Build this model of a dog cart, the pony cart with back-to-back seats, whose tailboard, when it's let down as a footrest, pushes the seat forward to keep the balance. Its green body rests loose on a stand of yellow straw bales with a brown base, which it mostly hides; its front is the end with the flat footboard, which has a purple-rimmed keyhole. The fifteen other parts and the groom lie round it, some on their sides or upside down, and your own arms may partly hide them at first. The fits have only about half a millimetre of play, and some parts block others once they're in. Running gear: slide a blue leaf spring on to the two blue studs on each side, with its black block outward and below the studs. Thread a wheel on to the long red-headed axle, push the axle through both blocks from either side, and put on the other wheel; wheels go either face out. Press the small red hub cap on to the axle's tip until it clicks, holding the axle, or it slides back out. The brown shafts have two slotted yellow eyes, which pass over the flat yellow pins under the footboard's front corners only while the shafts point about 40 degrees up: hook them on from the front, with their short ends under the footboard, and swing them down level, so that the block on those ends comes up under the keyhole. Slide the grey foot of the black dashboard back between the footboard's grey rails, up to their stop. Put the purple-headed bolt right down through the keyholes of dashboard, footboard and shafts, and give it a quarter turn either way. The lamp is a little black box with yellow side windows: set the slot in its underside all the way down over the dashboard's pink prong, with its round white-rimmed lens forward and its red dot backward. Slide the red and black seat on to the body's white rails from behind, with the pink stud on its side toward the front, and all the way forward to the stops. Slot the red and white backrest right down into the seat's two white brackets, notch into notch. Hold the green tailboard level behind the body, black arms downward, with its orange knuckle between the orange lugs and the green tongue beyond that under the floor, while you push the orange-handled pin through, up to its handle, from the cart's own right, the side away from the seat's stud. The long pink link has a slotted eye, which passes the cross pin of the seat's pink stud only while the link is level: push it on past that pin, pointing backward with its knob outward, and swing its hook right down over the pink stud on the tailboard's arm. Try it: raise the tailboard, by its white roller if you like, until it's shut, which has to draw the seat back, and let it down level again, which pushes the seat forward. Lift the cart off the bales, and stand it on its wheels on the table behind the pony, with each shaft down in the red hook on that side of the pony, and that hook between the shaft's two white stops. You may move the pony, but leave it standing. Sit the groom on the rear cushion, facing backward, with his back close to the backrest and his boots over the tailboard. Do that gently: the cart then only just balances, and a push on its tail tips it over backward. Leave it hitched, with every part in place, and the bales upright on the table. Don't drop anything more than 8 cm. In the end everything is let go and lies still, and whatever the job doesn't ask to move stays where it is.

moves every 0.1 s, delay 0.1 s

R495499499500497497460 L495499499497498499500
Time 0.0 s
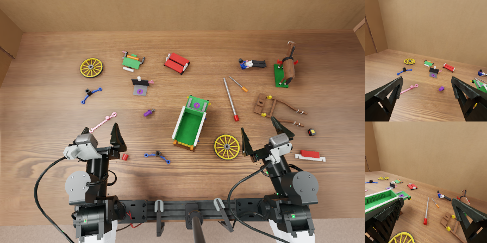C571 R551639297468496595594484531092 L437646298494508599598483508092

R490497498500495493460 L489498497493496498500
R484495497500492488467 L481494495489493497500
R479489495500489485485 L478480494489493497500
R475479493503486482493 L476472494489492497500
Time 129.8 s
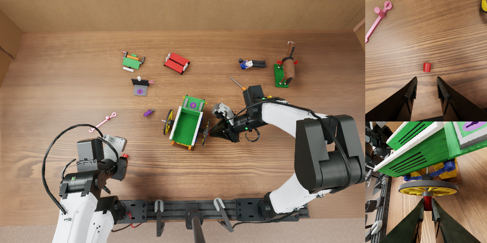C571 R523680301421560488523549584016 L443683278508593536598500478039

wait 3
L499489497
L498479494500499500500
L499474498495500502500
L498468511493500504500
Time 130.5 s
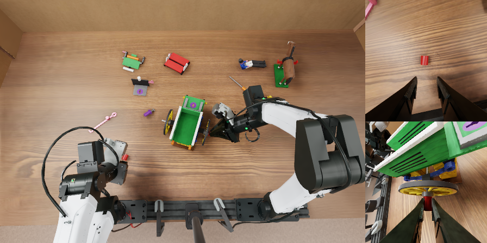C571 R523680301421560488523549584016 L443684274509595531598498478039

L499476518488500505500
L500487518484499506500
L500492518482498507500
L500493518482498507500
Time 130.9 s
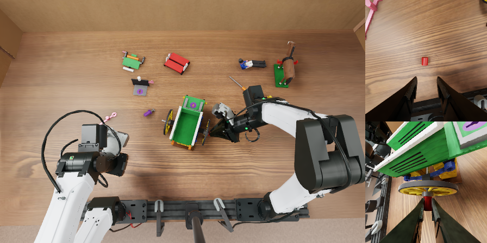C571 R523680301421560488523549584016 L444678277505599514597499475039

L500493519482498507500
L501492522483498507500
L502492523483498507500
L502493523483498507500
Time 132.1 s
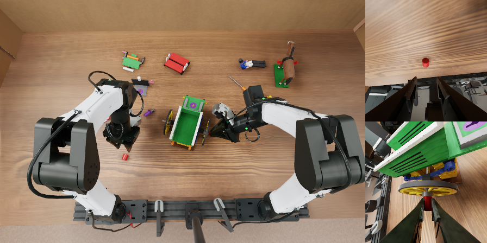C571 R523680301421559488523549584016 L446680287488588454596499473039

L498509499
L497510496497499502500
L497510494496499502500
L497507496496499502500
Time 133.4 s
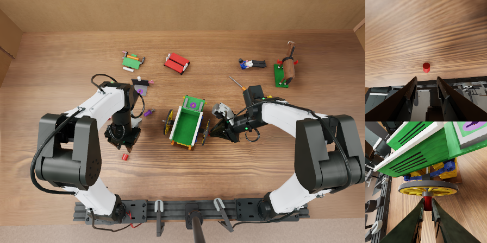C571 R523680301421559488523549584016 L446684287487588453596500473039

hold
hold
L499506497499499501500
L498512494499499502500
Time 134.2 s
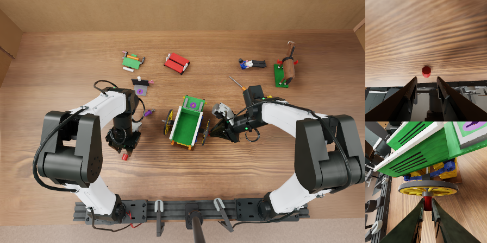C571 R523680301421559488523549584016 L445689284486586451597501474039

L498506498
L498507499
L498508499
L498508498
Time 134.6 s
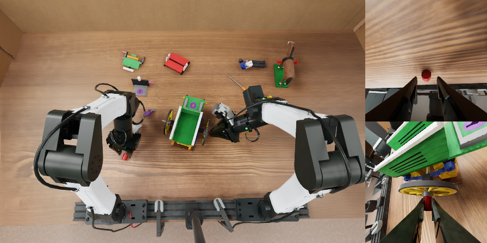C571 R523680301421559488523549584016 L444691283486586451597501474039

L498507498
L499505499
L499503501
L499501502
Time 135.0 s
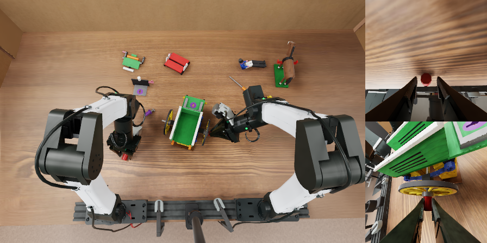C571 R523680301421559488523549584016 L444693282486586451597501475039

L499501502
L499501502
L499501502
hold
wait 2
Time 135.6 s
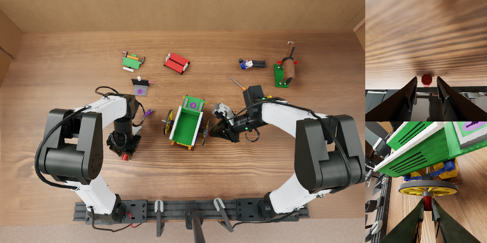C571 R523680301421559488523549584016 L444693282486586451597501475039

hold
L500500500500501500462
L500500500500501500462
L500500500500500500484
L500500500500500500484
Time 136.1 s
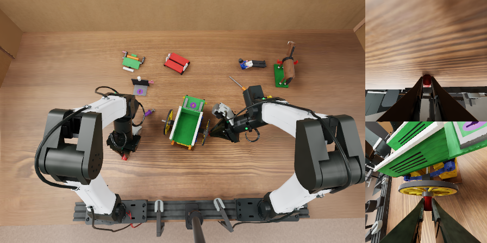C571 R523680301421559488523549584016 L444694283486586451597501475017

L500500500500500500484
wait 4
L500489500
L500478500
L503462504502496498490
L506451515508492495490
L510454526514487491490
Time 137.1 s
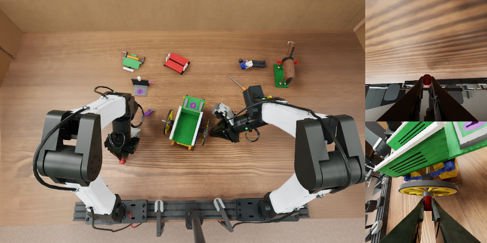C571 R523680301421559488523549584016 L443687279486583445597500476017

L514462528515483487490
L516473525513480485490
L518477524512479484490
L519480524513479484490
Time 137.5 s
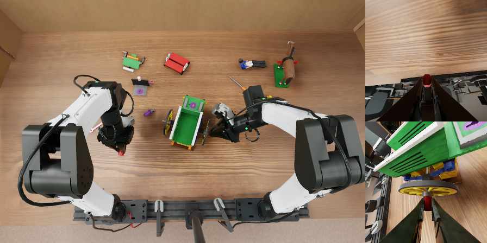C571 R523680301421559488523549584016 L445679285503588453599492491017

L519481525514479484490
L518482528514479483490
L517483528514479483490
L516485528513479483490
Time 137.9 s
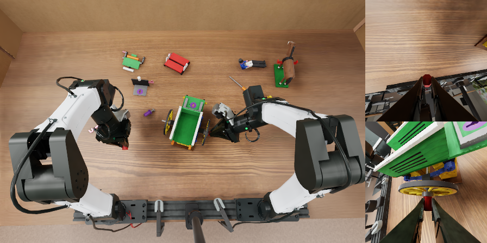C571 R523680301421559488523549584016 L448677290523590464597479510017

L516484527513479483490
L516486524512479483490
L516487521511479482490
L516489518510479482490
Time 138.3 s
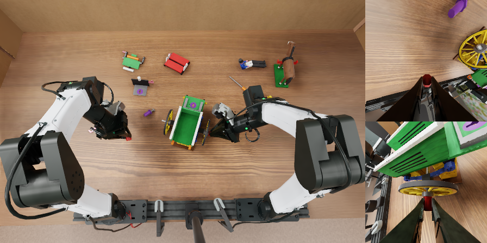C571 R523680301421559488523549584016 L450677298541589482590464526017

L515489518510479482490
L515489519509479481490
L514488519509480481490
L514489519509480481490
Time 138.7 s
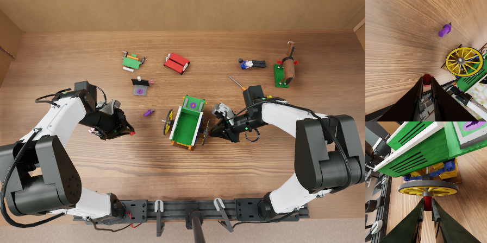C571 R523680301421559488523549584016 L452679303555583500577449539017

L514488519509480481490
L514488518509480480490
L513488517508480479490
L515489515506481479490
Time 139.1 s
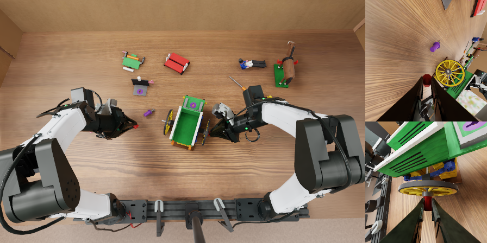C571 R523680301421559488523549584016 L454681309563575520562436545017

L517489513505482478490
L519490512504482478490
L522492509503482477490
L529493503500484479490
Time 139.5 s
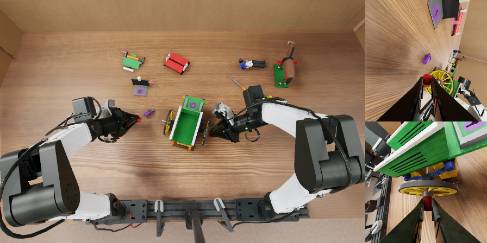C571 R523680301421559488523549584016 L456683317567559546540420545017

L535494496496488480490
L533496494494491483490
L523497496494492487490
L518500495493494491490
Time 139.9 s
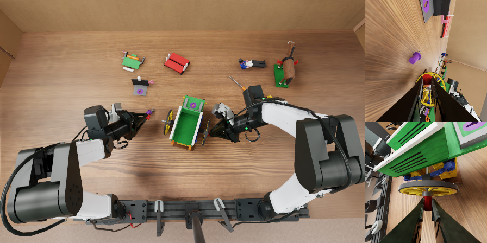C571 R523680301421559488523549584016 L465682318568545557522412543017

L516502495493497494490
L515501496495498496490
L513499497498499497490
L512499496
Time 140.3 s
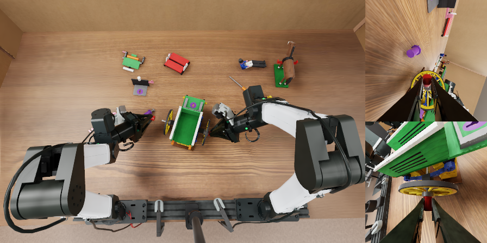C571 R523680301421559488523549584016 L469682317568545558516413547017

L512499496
L512499497
L510498498
L507498498
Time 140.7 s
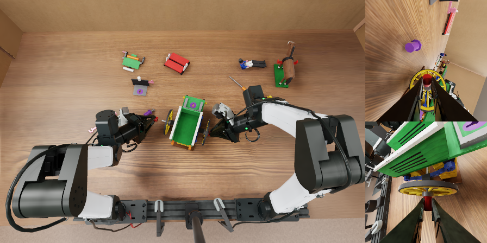C571 R523680301421559488523549584016 L472683316568544558515414548017

L505498498
L505498499
L505497499
L505497499
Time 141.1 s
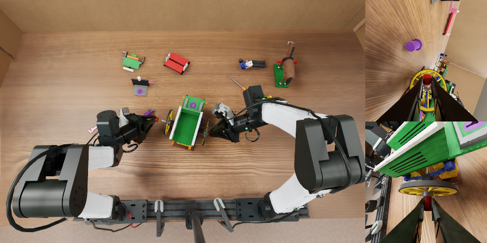C571 R523680301421559488523549584016 L472683316567545559514414549017

L504497499
L503498499
L502497500
L502498500
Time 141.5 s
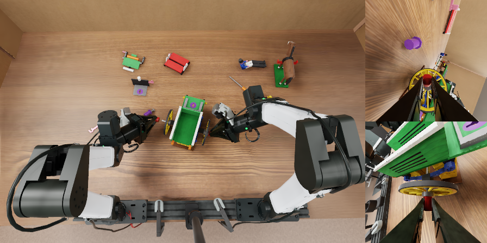C571 R523680301421559488523549584016 L473683316568545558514414549017

L501498500
L501498500
L501498500
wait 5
L502498500502501500490
L504498499
L506500498
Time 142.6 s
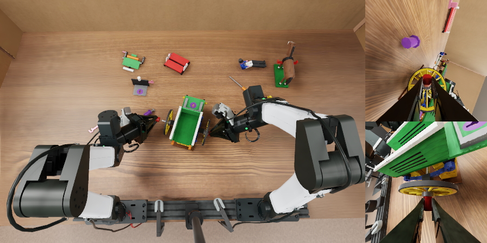C571 R523680301421559488523549584016 L474682316569544558514414548017

L504502497
L502503498
L499503499
L499503499
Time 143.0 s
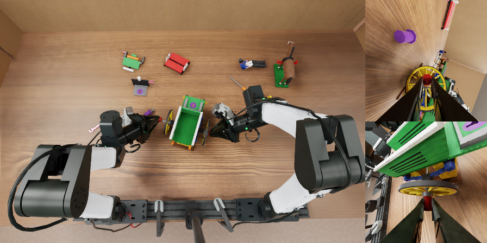C571 R523680301421559488523549584016 L476681315570542557515413547017

L498503500
L498503500
L498502500
L498502500
